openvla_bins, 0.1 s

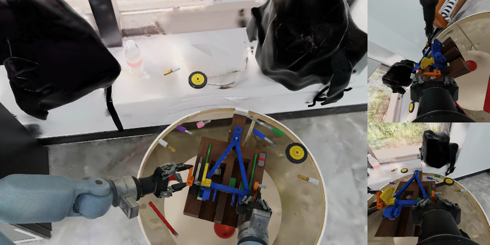R 208 196 1081, 20 -40 90, 97 24 -11, 9. L 17 158 1104, 84 -13 53, -16 88 45, 63. Camera 1232, 0 -40 -92

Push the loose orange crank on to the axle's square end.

128 128 128 128 128 128 0 130 129 128 128 128 128 53
